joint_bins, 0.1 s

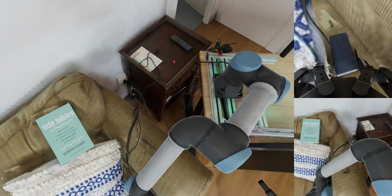R joints -130 -10 53 -109 -123 129, 461 547 25, 20 -61 -77, -95 -31 0, 61. Camera 412 562 1165, 3 -46 -89, -100 -7 0

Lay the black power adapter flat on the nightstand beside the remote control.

128 127 131 123 126 123 136
